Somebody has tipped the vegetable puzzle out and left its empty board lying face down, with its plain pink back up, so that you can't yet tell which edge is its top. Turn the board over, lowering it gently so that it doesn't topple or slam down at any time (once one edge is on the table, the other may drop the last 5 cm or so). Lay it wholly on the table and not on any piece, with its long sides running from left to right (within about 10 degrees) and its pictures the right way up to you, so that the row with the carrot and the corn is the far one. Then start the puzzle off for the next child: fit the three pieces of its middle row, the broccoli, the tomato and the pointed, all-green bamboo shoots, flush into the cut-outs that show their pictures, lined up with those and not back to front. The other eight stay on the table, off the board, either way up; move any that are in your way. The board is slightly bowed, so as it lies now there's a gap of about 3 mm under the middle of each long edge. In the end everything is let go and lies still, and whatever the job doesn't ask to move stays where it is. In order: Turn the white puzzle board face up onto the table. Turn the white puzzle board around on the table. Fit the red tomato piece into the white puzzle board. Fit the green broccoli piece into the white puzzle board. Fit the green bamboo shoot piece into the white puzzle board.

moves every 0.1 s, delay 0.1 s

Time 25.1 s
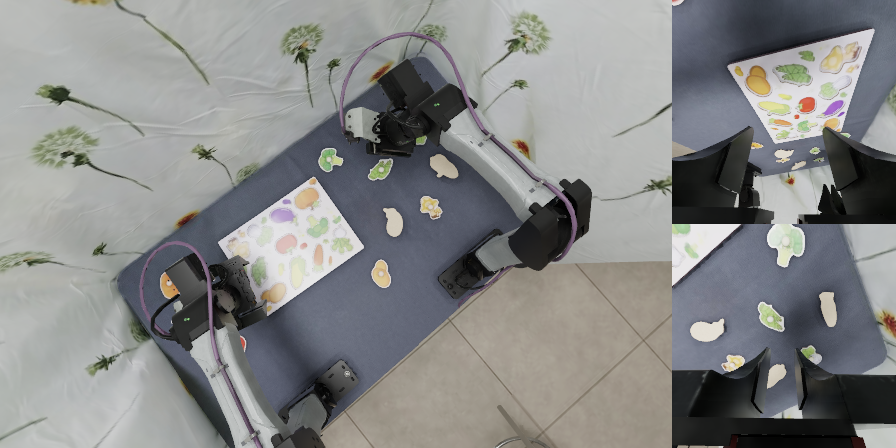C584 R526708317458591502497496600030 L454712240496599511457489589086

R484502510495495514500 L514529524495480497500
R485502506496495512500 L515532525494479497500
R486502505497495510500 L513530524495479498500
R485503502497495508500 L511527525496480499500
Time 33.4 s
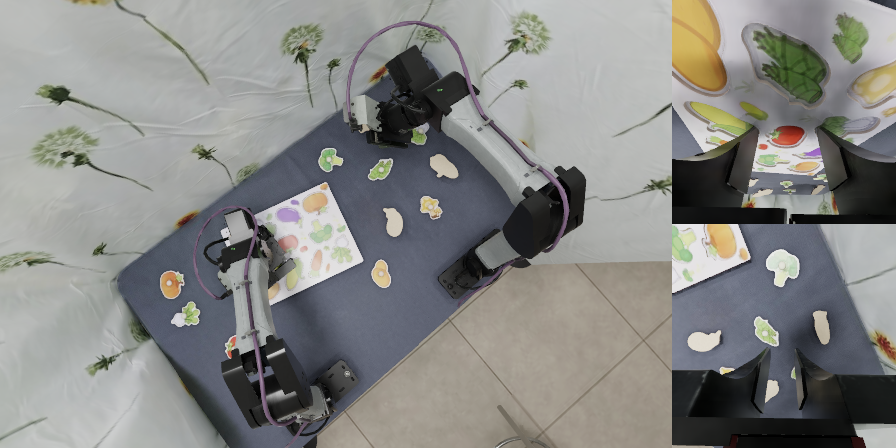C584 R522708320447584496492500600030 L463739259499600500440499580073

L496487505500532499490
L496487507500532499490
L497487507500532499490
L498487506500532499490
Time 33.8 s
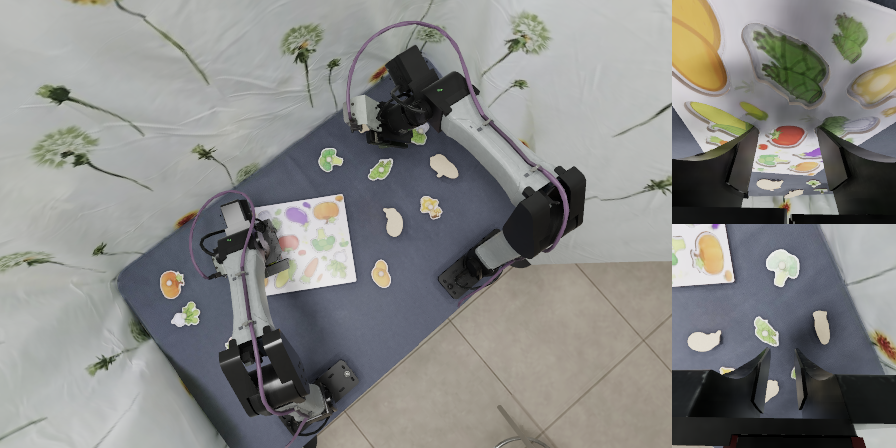C584 R522708320447584496492500600030 L463739261499600500465499594073

L499487506500532499490
L501487506500533499490
L501487506499533499490
L503487506500533499490
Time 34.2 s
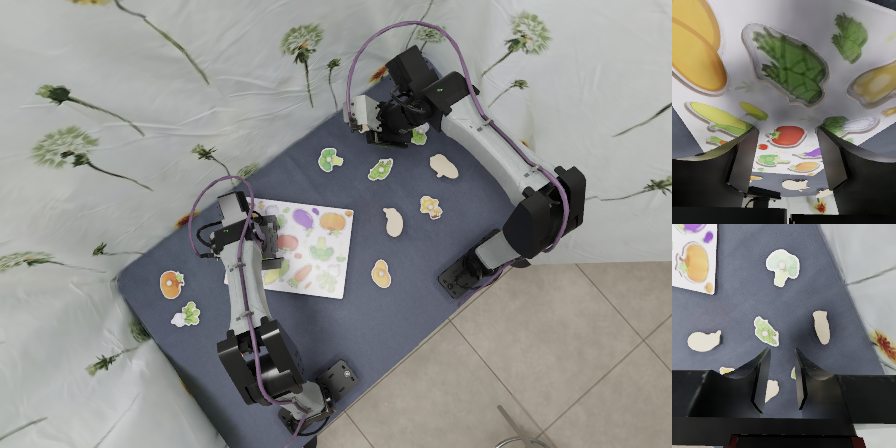C584 R522708320447584496492500600030 L462739263499600500492500600073

L506487506499533499490
L508487505499534499490
L508487505499534499490
L508487504499534499490
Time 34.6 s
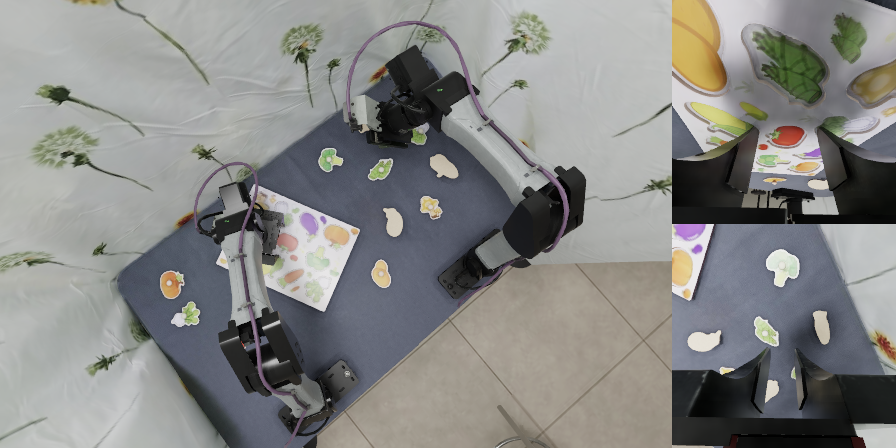C584 R522708320447584496492500600030 L462739266499600501521500598073

L508487503499533499490
L509487503499533499490
L509487503499533499490
L510487503499533499490
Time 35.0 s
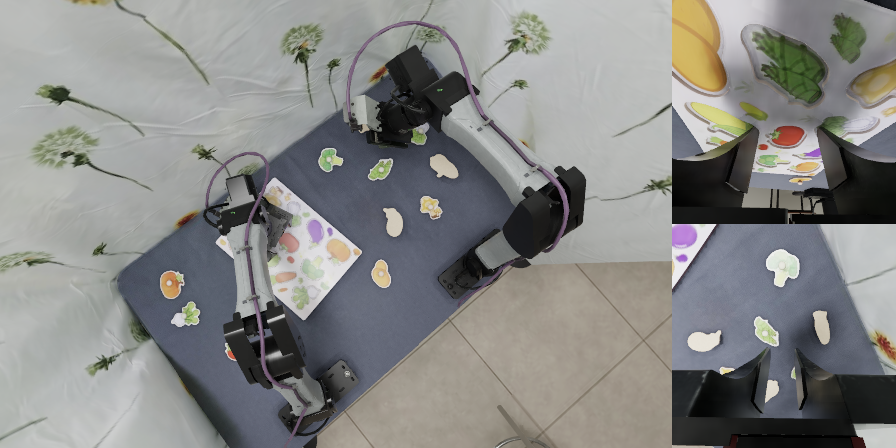C584 R522708320447584496492500600030 L464739267499600501549500587072

L510487502499533499490
L510487501499533499490
L510487501499533499490
L510488501499533499490
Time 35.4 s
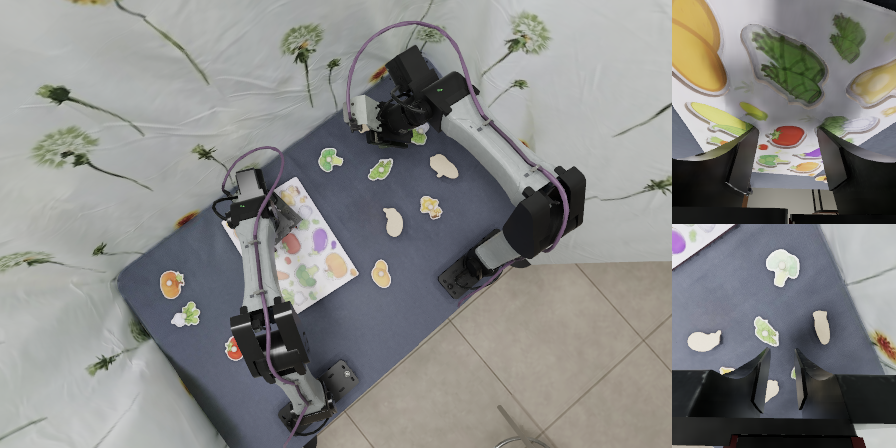C584 R522708320447584496492500600030 L466739268499600501572500569072

L510487501499533499490
L510488500499533499490
L510487500499533499490
L510487499499533499490
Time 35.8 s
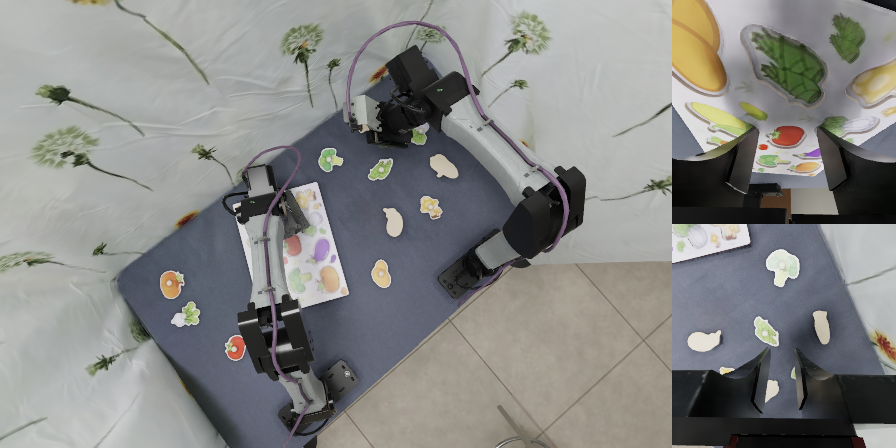C584 R522708320447584496492500600030 L469739268499600501589500545072

L510488498499533499490
L510488498499533500490
L510488496499533500490
L510488495499533500490
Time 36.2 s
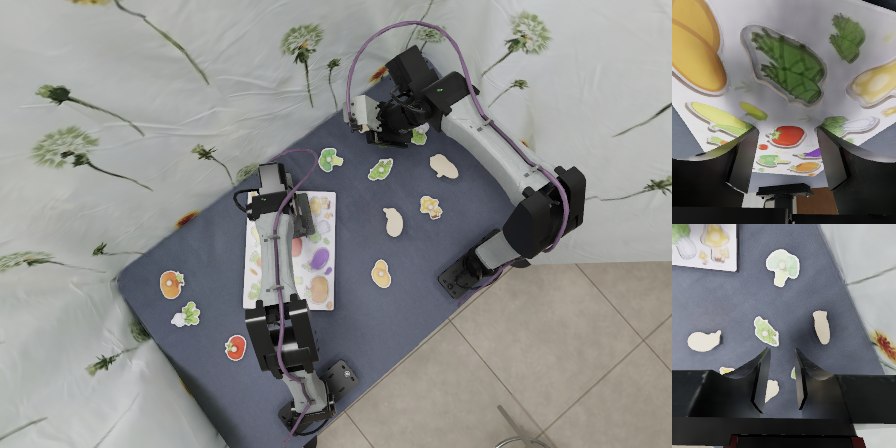C584 R522708320447584496492500600030 L472739269499600501598501517072

L510488493499533500490
L510488491499533500490
L510488491499534500490
L510488492500535499490
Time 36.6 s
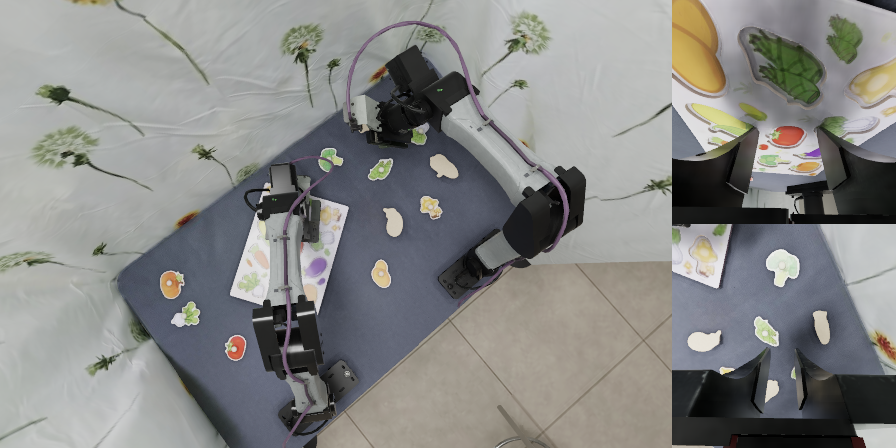C584 R522708320447584496492500600030 L474739267499600500599501490072

L511488493500535499490
L511488494501535498490
L511489495502533498490
L511490496502532497490
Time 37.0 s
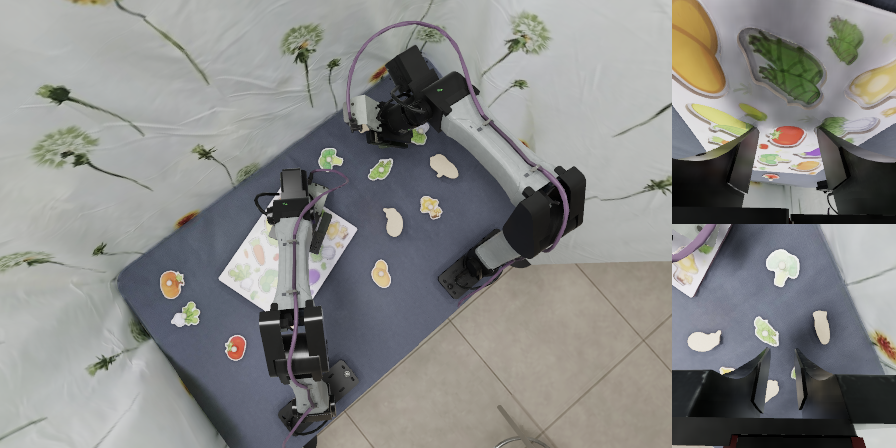C584 R522708320447584496492500600030 L475739264497600498592502462072

L510494499502524497490
L509498502503518497490
L509499504503512496490
L508501503502509496490
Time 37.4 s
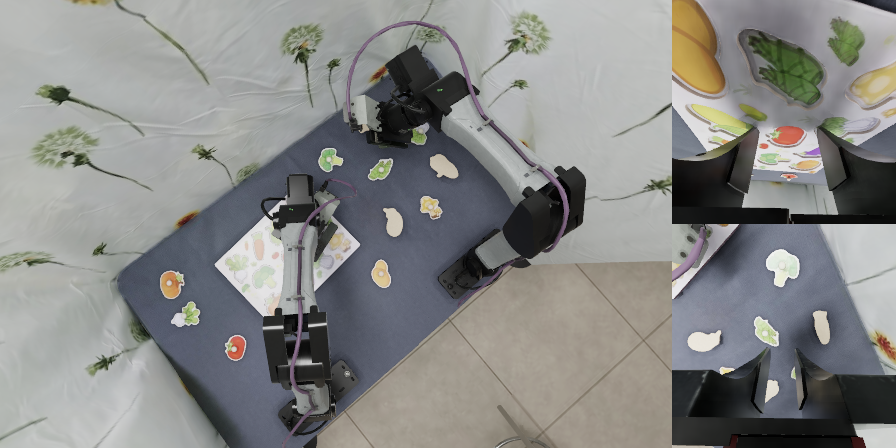C584 R522708320447584496492500600030 L476739262497600498584502445072

L507501503502507497490
L507501503502507497490
L507501503502507497516
L507501503501507497516
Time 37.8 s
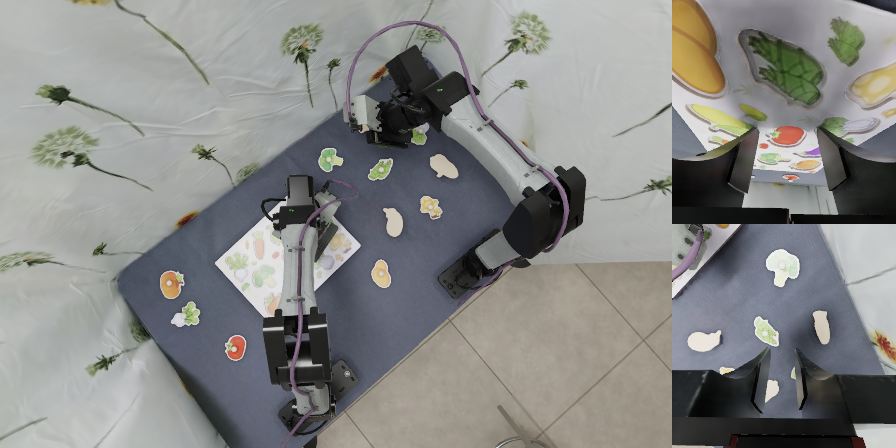C584 R522708320447584496492500600030 L476739262497600499583502444072

L507501502501506497513
L509502500500504496500
L509502500500504496500
L510502500500504496500
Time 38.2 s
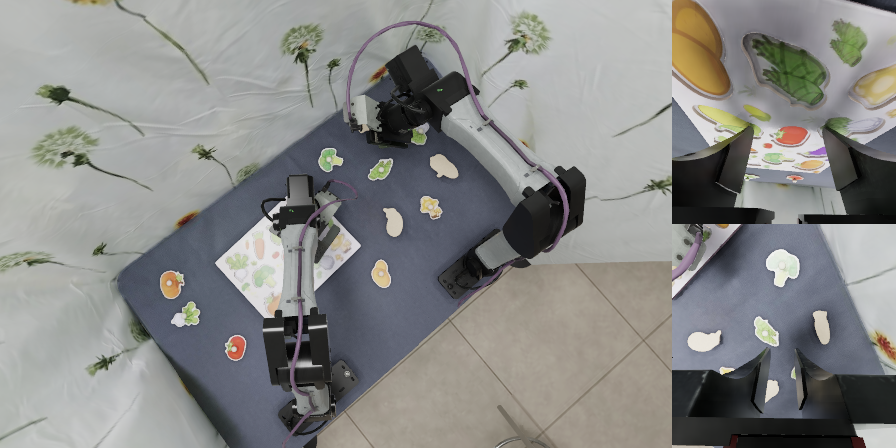C584 R522708320447585496492500600030 L475739263496600500581503442085

L509502500500503496500
L509496499500502496500
L509490499500502496500
L509476499500502496500
L509462499500502496500
L509463499500502496500
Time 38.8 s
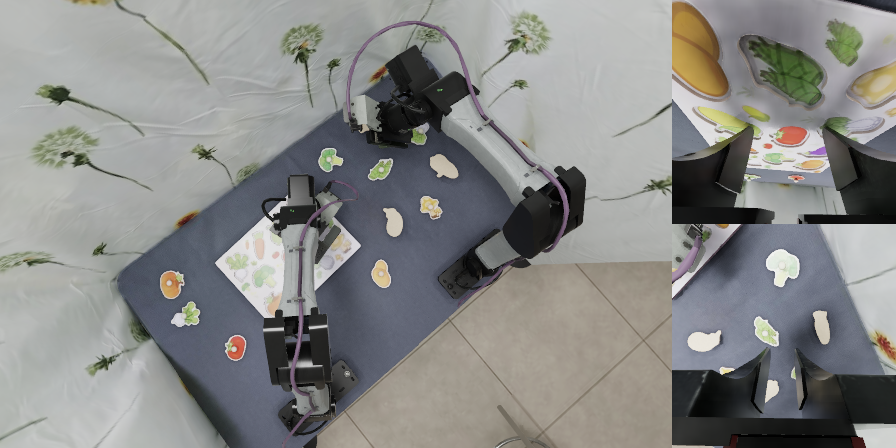C584 R522708320447585496492500600030 L476739263497600499580502441086

L506465503502502497500
L505471502503501498500
L505473502503501498500
L505473504504501498500
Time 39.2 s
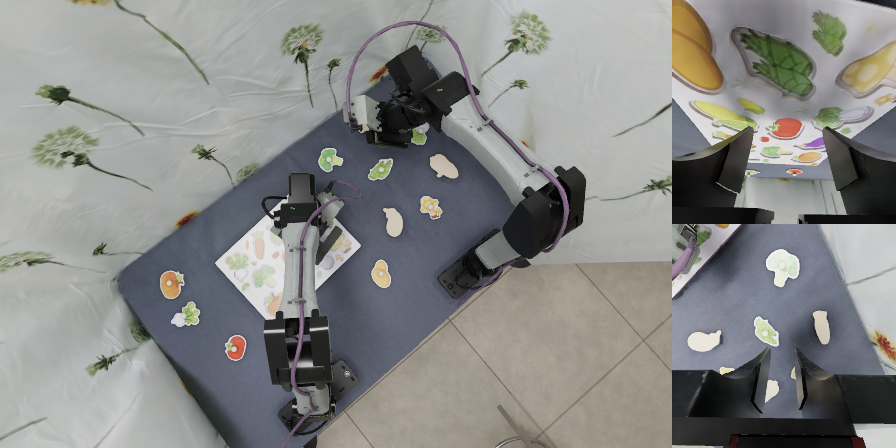C584 R522708320447585496492500600030 L477737262497600496580500440086

L504473505504501498500
L504476505504501498500
L503484503503501498500
L502495499
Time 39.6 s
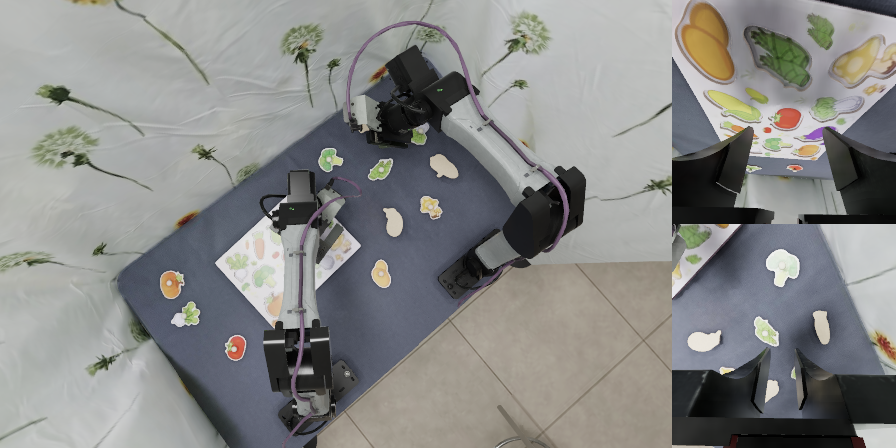C584 R522708320447585496492500600030 L477730263499600500580501440086

L501502498
L500504500
L499504500
L499503501
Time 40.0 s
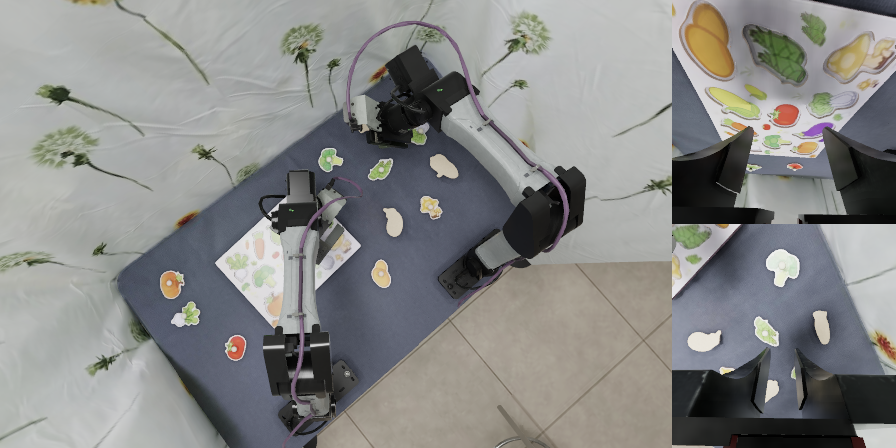C584 R522708320447585496492500600030 L478729263500600500579500439086

L499503501
L499503501
L499503501
L499503501
L499503501
L499503501
R507497499501501499500 L499497499
R514494499503501497500 L498492498
R527488498506502494500 L493486489
R539480498510503492500 L487481481500501501500
R542475498511503492500 L485480476
R544474497512502492500 L480481466500502501494
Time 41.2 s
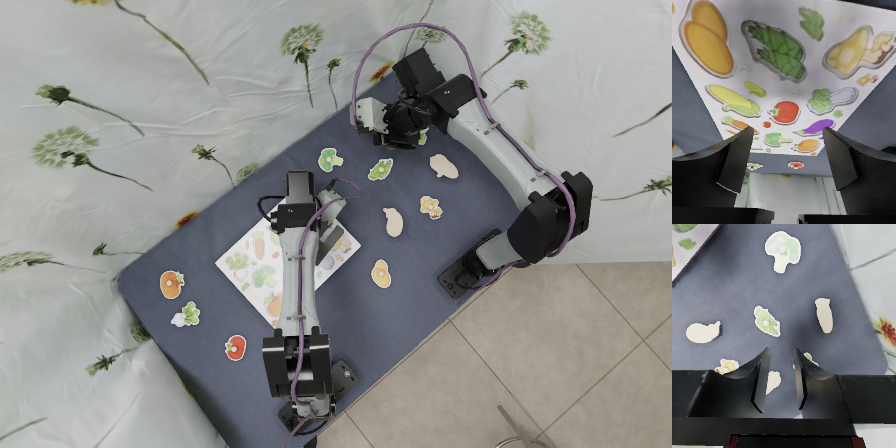C584 R528707319451587499494497600030 L477727262500600500578500438086

R546477497512502490500 L476486458499503500494
R550479495512502489500 L473491453498504500495
R537483496509501491500 L480494466499503500500
R537482496509501491500 L481495469500504501474
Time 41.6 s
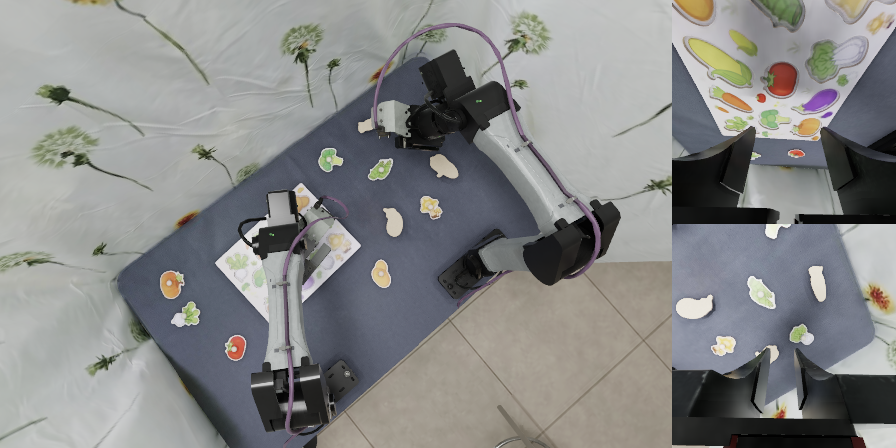C584 R540701319457590510497488599030 L470724251500600499578500437080

R540483496510501490500 L481497467501504501474
R547480495511501489500 L477498460501505501484
R538482496510501491500 L480496472503503501500
R538481496510500491500 L479497476504504501481
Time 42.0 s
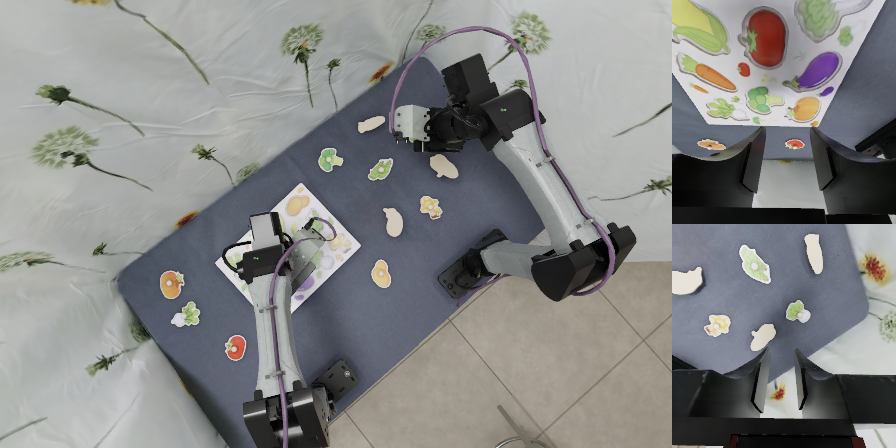C584 R551697318464592518498480598030 L464723239501600497576497435054

R540483495509501489500 L479500473503505501481
R547481495510502488500 L476503464502505501488
R537483495509501490500 L480501473503504502500
R536483494509500491500 L481501476504505502500
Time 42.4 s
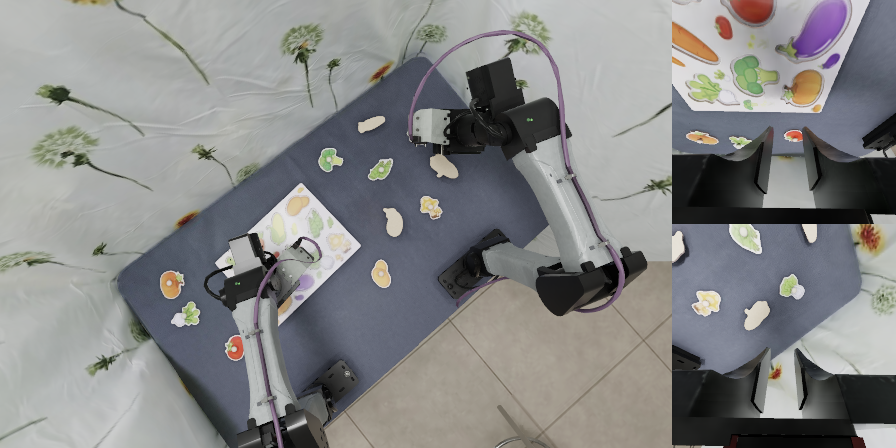C584 R561693317471592526498473596030 L458723230501600496574497433036

R537484494509500490500 L479503474503505502500
R542482495510501489500 L475505466503505502500
R532484495508501491500 L480504473503504502500
R525487496507500492500 L481505475503505502500
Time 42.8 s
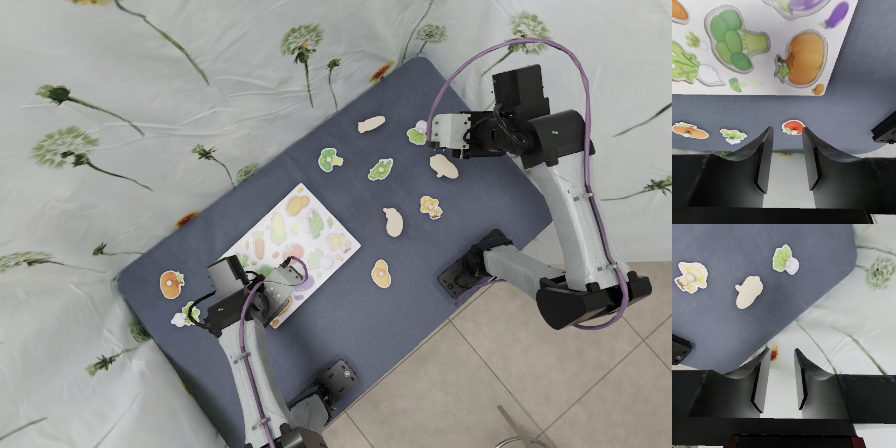C584 R571689317478592533498466594030 L451724220502600497573497432036

R520490496505499493500 L480506473503506502500
R521489497505500494500 L476508466502506502500
R518490497505500495500 L481506474502505502500
R512491497504500496500 L484507480502506503500
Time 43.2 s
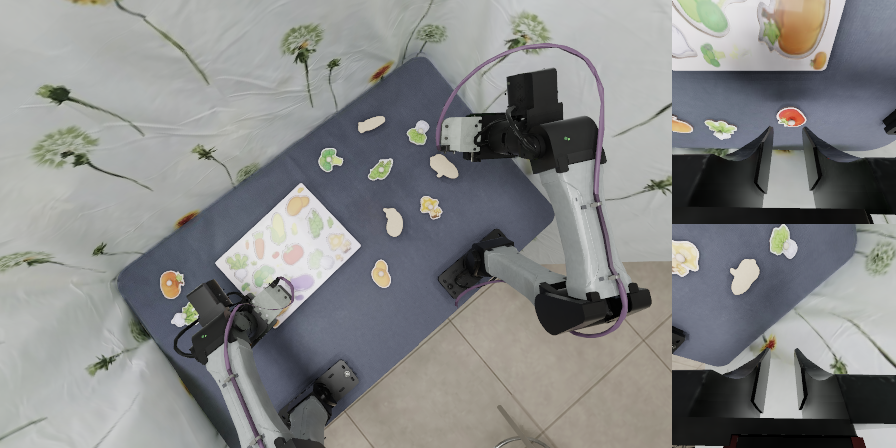C584 R576687316482592536497463593030 L445726211502600497571497430036

R508492497504500496500 L486508483502506503500
R507493497503500497500 L486509480502505503500
R507493497503500497500 L486507481502504503500
R506493497503500497500 L489505488502503503500
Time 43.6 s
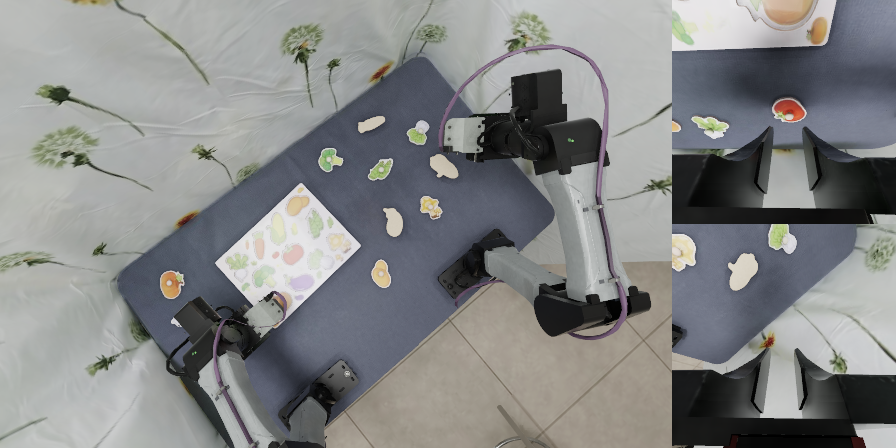C584 R577687316483592536496462593030 L441728205503600497568496427036

R505494498503500498500 L492507492502503503500
R504496499 L495508494502502503500
R502499500 L496510493501501502500
L496510494
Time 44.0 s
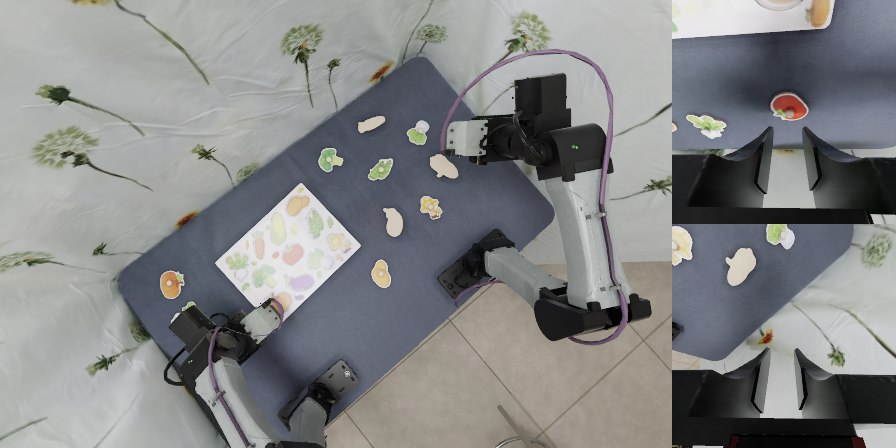C584 R578685315485591539495460592030 L439730203502600498566497425036

L496509495
L498511495
L499512495
L500511496
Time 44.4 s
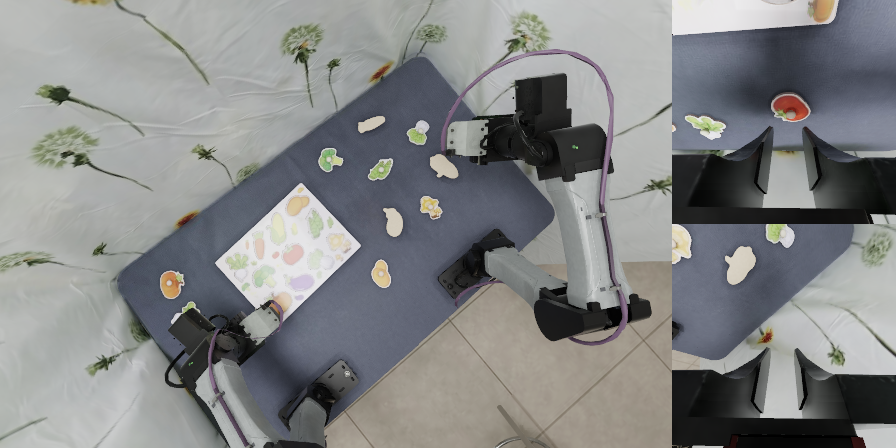C584 R578685315485591539495460592030 L438732202501600499566499425036

L500509496
L500508496
L501507495
L501507495
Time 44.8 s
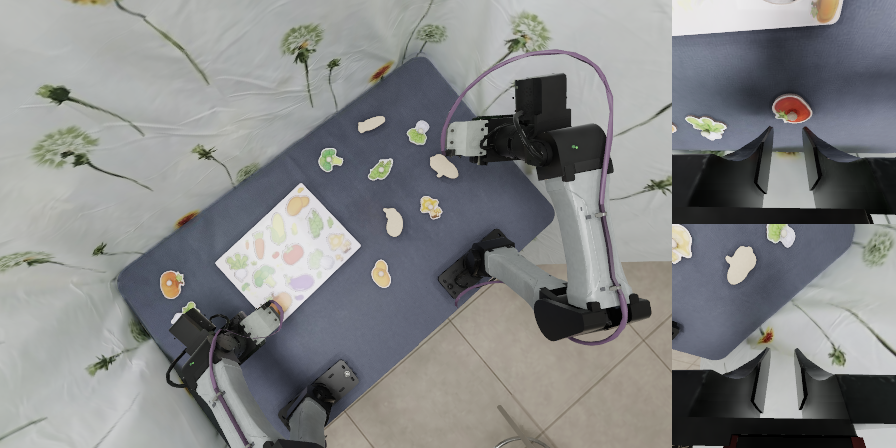C584 R578685315485591539495460592030 L438732202500600500566500424036

L501506496
L500503498
hold
hold
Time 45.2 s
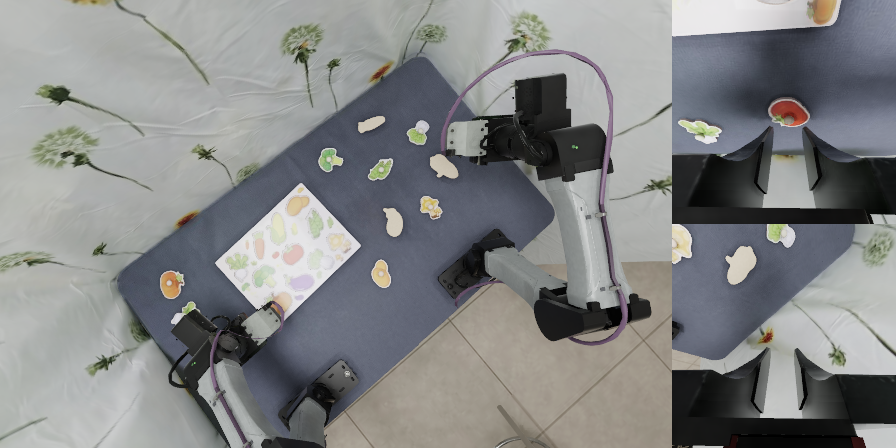C584 R578685315485591539495460592030 L439734201501600499566499425036

hold
hold
L499507497
L498515495
L498517496500500501494
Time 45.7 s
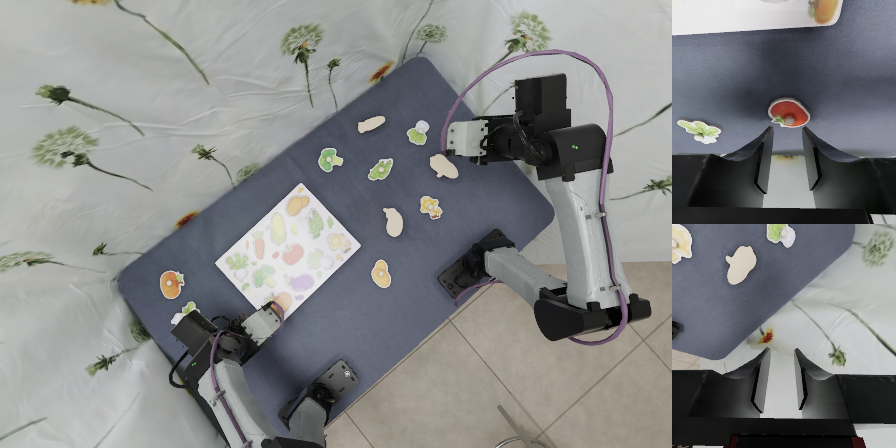C584 R578685315485591539495460592030 L439735201501600499566499425036

L497515499500501501494
L496509503501501502494
L495506503
L496504502501501502495
